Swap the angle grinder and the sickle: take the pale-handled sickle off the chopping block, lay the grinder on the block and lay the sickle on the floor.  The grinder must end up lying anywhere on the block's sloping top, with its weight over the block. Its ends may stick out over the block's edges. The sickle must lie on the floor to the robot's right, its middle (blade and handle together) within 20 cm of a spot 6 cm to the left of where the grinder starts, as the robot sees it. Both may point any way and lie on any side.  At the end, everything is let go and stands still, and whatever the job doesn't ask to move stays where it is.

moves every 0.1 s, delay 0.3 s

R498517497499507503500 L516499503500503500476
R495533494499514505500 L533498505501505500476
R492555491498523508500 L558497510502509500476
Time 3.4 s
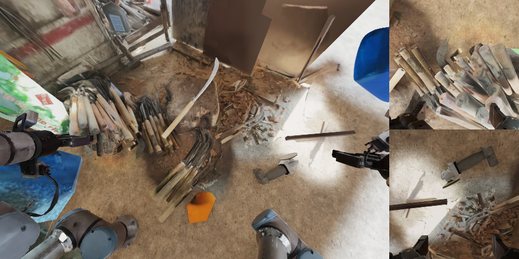C567 R617619279506587549400503507088 L387623297502588547400498507088

R489572488498530511500 L577496513502512500490
R487584486497535513500 L591499519503515500490
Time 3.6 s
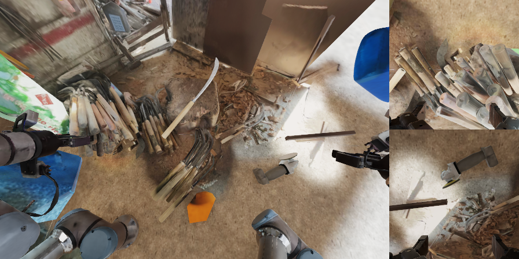C567 R617620279506587549400502508088 L388623297502588547400498508088

R486591485497537514500 L600502524503516500500
R485594484497539514500 L602509532503517500500
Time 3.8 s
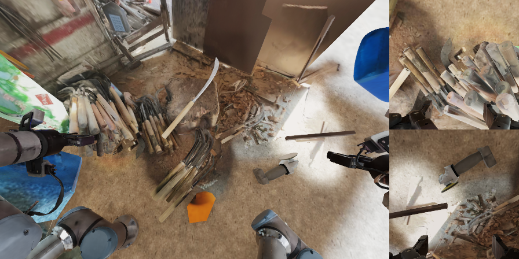C567 R616626278507588547401499517088 L393623298504588547401498511068

R485595483497539514500 L602515538503518499500
R485596483497540514500 L597523546503518499500
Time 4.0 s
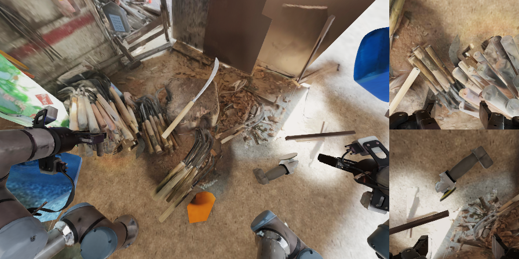C567 R615636276509589545405494530088 L404622301506588548401498517064

R484596483497540514500 L593530552503518499500
R485592483497539514500 L586538558503518500500
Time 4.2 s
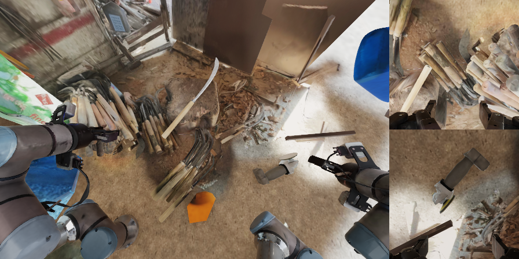C567 R613647275511590542411489545088 L416623304510587548403498524064

R485589484497537513500 L580544563503518500500
R487579485497532512500 L574549567504518500500
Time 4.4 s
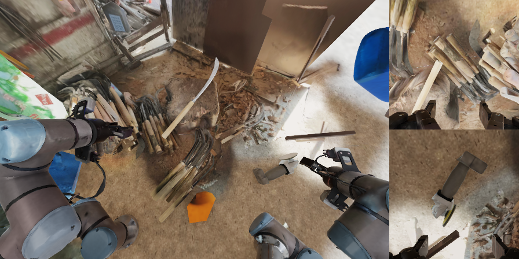C567 R612655273512591540418486556088 L425625308513587549404498529064

R488569487498528511500 L570552569504518500500
R492549491498520508500 L567554571504518499500
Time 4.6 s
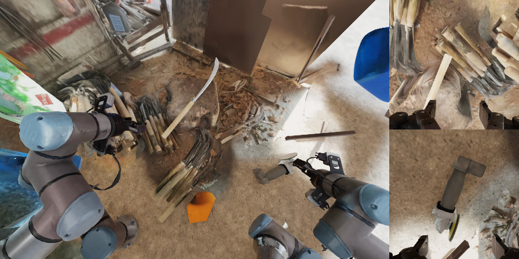C567 R610669271513592536433482572088 L438630316517586548407498538064

R494532494499513505500 L565554571503518499500
R497518497499507503500 L560551567503517499500
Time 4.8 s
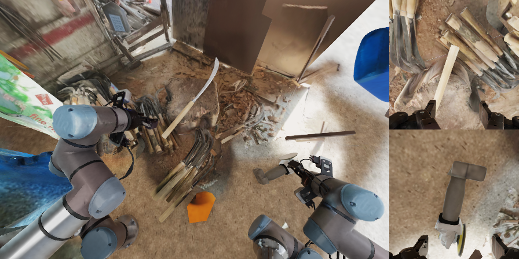C567 R608679269513593533445479581088 L447635324521585548410497544064

R498509498500504501500 L555547562503515500500
R499504499 L547541553502513500500
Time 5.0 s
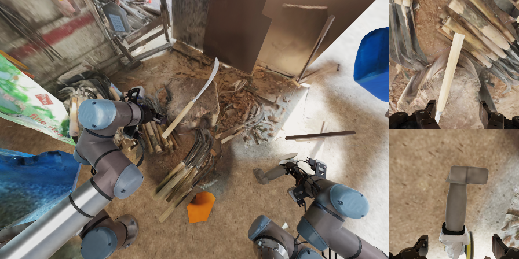C567 R607685268513594531452478585088 L453640331524585548413496549064

R499502499 L541535546502511500500
L529525532501508500500
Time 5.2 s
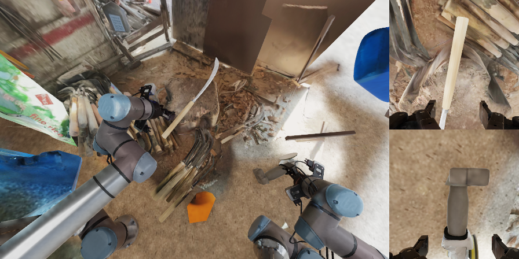C567 R606689267513594530457478588088 L463648341528584547418496557064

L519516521501505500500
L510509512501503500500
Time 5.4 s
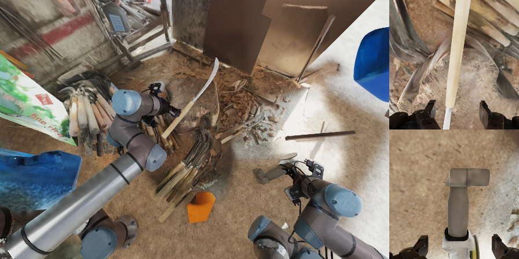C567 R606689267513594530458477588088 L469653348531583546421495561064

L505504506
L503502503
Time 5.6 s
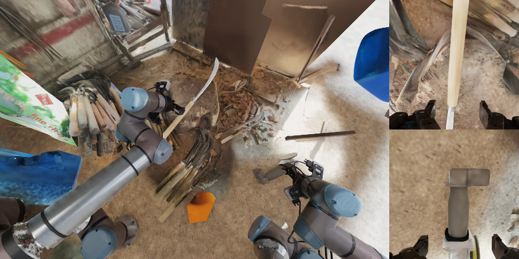C567 R606689267513594530458477588088 L473657352533583545424495564064

L502501502
hold
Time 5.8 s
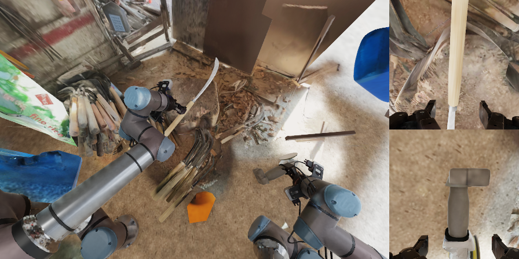C567 R606689267513594530458477588088 L474658354533583545425495565064

hold
hold
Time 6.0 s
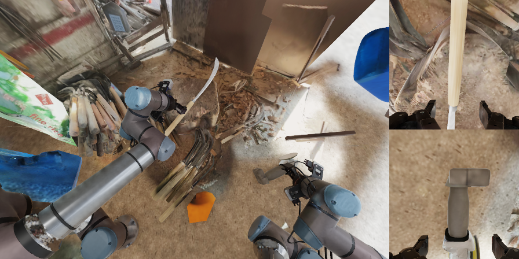C567 R606689267513594530458477588088 L474658354533583545425495566064

hold
hold
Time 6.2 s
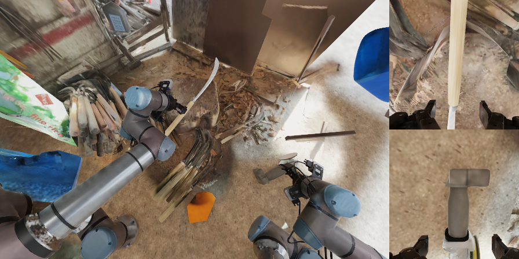C567 R606689267513594530458477588088 L474658354533583545425495566064

hold
R502511503 L503510504500501500500
R503522507 L506521508500502500500
R505539511 L511533514499503500500
R507552515 L514542519499504500500
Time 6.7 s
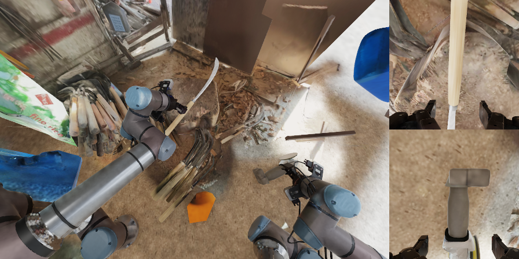C567 R606689267513594530458477588088 L475658354534583545425495566064

R507557516 L515544520499503500500
R507559517 L516542521
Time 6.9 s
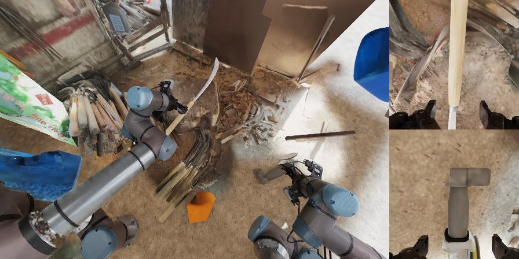C567 R607691268513594530458477588088 L475660355534583545425495566064

R506554515 L514537518
R505548514 L512532516
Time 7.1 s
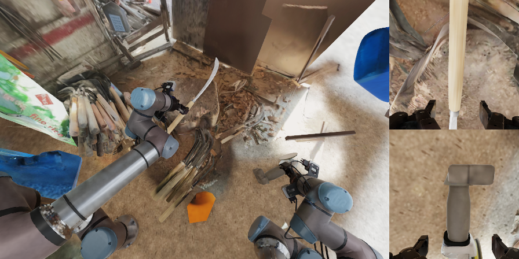C567 R607697270513594530458477588088 L477665357535583544426495568064

R504541511 L510526513
R504535510 L509522511
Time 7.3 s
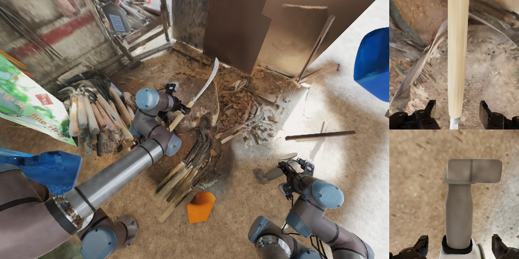C567 R608702271513594530458477588088 L479669359535583543427495568064

R503528508 L506515508
R503524507 L504510505
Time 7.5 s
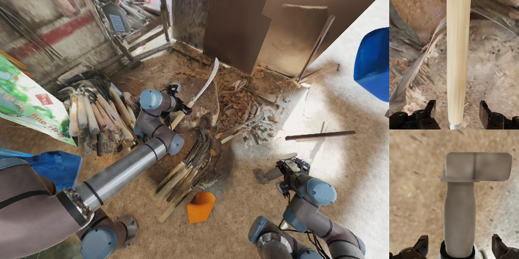C567 R609710274513594530458477588088 L481674362535583543427495569064

R502517504 L502506503
R501511503 L501503502
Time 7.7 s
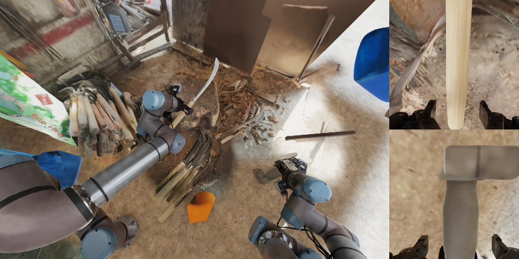C567 R610713275513594530458477588088 L481676363535583543427495569064

R500506501
R500503500
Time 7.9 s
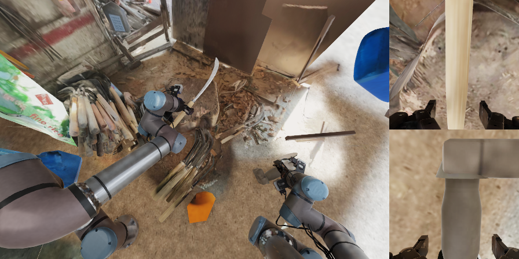C567 R610717276513594530458477588088 L482678364535583543427495569064

hold
hold
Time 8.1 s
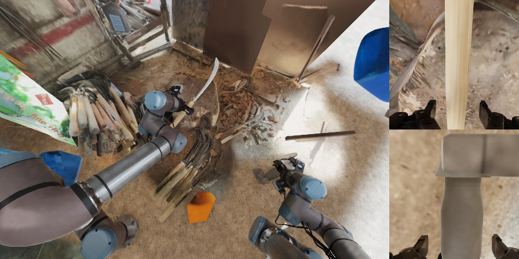C567 R610719276513594530458477588088 L483679364535583543427495569064

hold
hold
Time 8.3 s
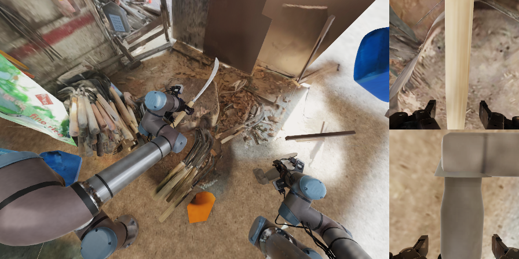C567 R610719276513594530458477588088 L483679364535583543427495569064

hold
hold
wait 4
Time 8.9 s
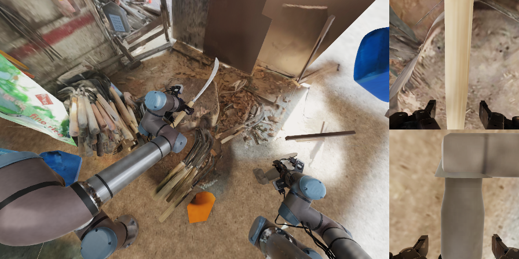C567 R610719276513594530458477588088 L483679364535583543427495569064

hold
hold
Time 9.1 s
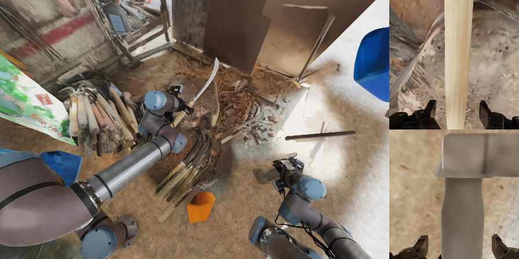C567 R610719276513594530458477588088 L482679364535583543427495569064

R500500501500500500460 L500501500500500500460
R500500501500500500460 L500501500500500500460
R500500501500500500460 L500501500500500500460
hold
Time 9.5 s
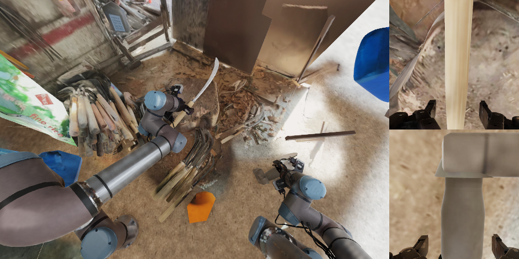C567 R610719276513594530458477588088 L482679364535583543427495569064

R500500501500500500460 L500500500500500500460
R500500500500500500460 L500500500500500500465
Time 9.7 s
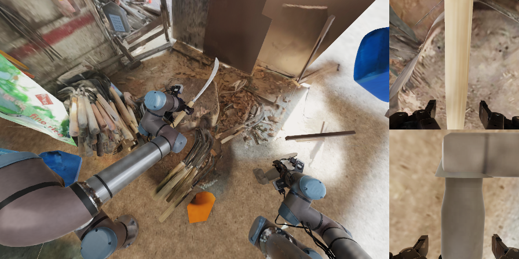C567 R610719276513594530458477588088 L482679364535583543427495569063

R500500500500500500460 L500500500500500500469
R499499499500500500460 L500500500500500500469
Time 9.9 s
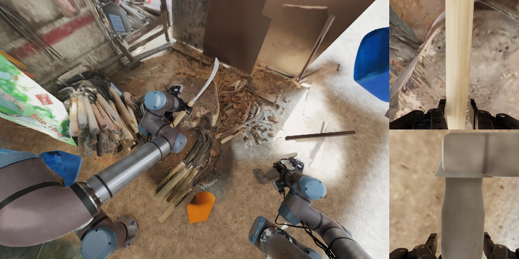C567 R610720276513595530458478588059 L483679364535583543427495569033

R499499499500500500460 L500500500500500500469
R499499499500500500460
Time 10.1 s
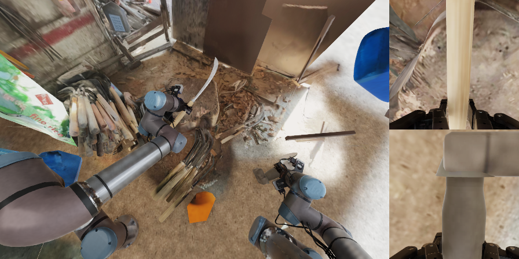C567 R610720276513595530459478588050 L483679364535583543427495569032

hold
hold
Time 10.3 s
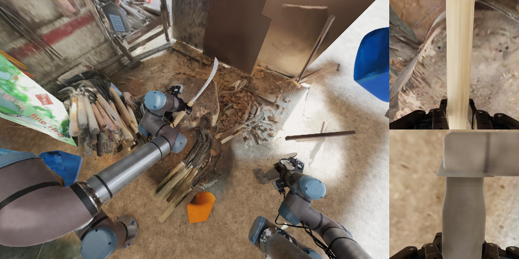C567 R610720276513595530459478588050 L483679364535583543427495569032

hold
hold
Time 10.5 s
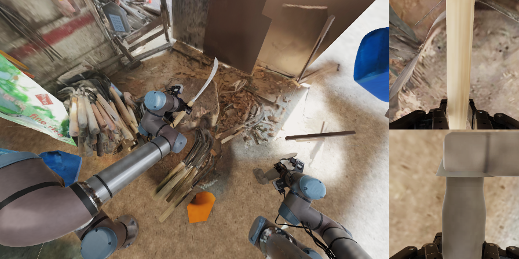C567 R610720276513595530459478588050 L483679364535583543427495569032

R501490501 L500489498
R501482502 L501477497
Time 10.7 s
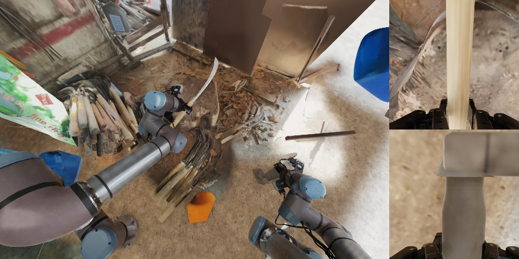C567 R610720276513595530459478588050 L483679364535583543427495569032

R503467503 L503457494501504502490
R504454504 L506437492502508503490
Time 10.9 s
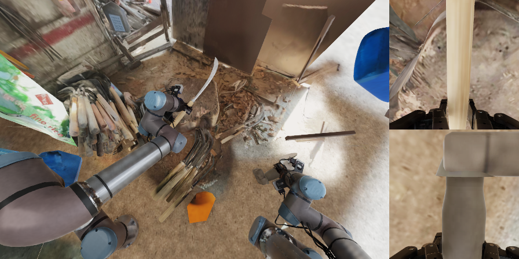C567 R610720276513595530459478588050 L483679364535583543427495569032

R507436504500494499490 L519430481502514505490
R509422505500489497490 L532427471503519506490
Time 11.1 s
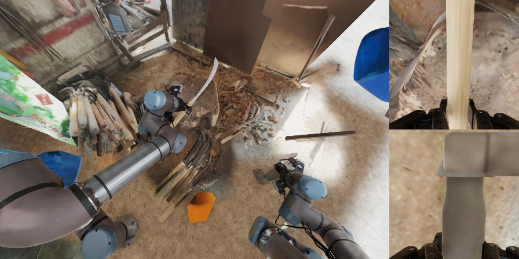C567 R610718275513595530459478588050 L482677364535583543427495569032

R514412506500484496490 L552445458503523507490
R518405507500482495490 L567464448503525507490
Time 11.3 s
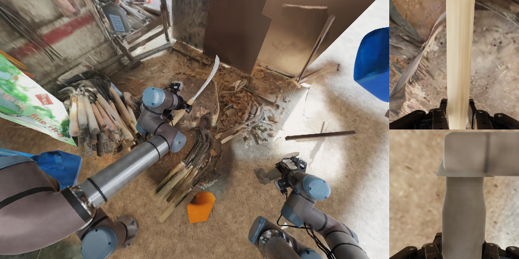C567 R610713276513595530458478588050 L483671363535583542429494570032

R528405511500480494490 L578485442503526508490
R537407515500479494490 L584500438503526508490
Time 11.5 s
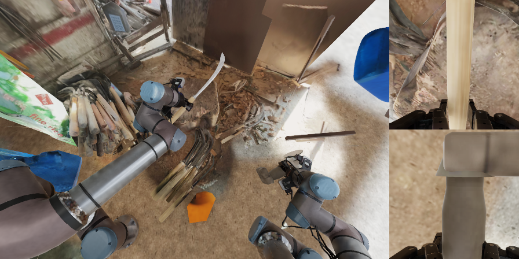C567 R611705277512595530455478587050 L486663360536584541435492575032

R548412520500479494490 L587509437504526509490
R556417523501479494490 L588515436504526509490
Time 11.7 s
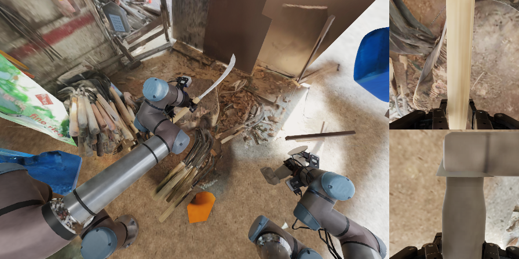C567 R613694277512594531448480583050 L493658354537585538443489581032

R563423527501479494490 L589520436503526509490
R568428529500479494490 L589521436503526509490
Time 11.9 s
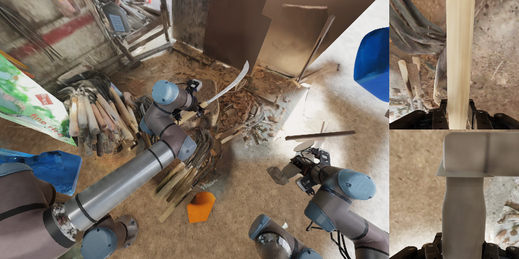C567 R617683279512594532441481578050 L503657347538586535453486587032

R572432531500479494490 L589521436503526509490
R574434532500479494490 L589521436503527509490
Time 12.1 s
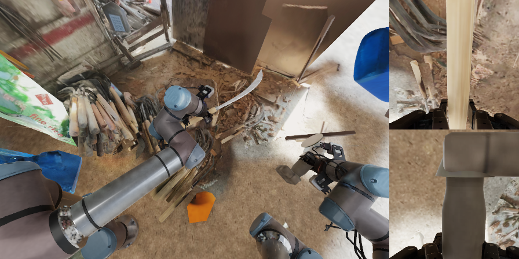C567 R623673282511594533434482573050 L514659340539587532463483591032

R571439531500480494490 L589524437503527509490
R568443530500481494490 L589527437503527509490
